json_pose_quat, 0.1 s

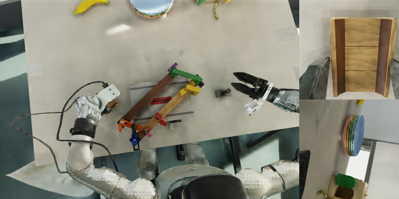R 319 -205 170, 57 75 -34, 21 27 94, 74. L 298 257 33, 9 -17 -98, -85 -53 2, 46. Camera 176 101 833, 16 -2 -99, -10 -99 0
{"right": {"position": [0.319, -0.205, 0.170], "rotation": [0.181, 0.261, 0.776, 0.545], "gripper": 0.074}, "left": {"position": [0.298, 0.257, 0.033], "rotation": [0.053, 0.872, -0.480, 0.080], "gripper": 0.046}}

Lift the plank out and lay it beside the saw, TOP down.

{"right": {"rotation": [0.181, 0.262, 0.775, 0.546], "gripper": 0.075}, "left": {"position": [0.299, 0.264, 0.032], "rotation": [0.043, 0.873, -0.480, 0.078], "gripper": 0.001}}
